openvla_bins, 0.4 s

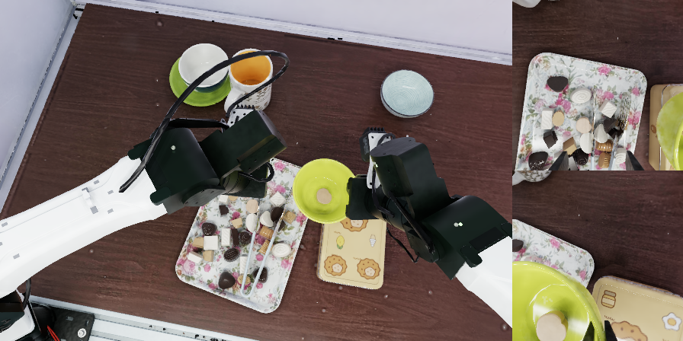R 172 31 640, -23 -15 96, 97 1 24, 7. L -9 7 624, 28 2 96, 96 9 -28, 44. Camera 753, 0 -30 -95

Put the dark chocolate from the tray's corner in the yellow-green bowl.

128 128 128 128 128 128 0 112 129 169 136 106 117 122
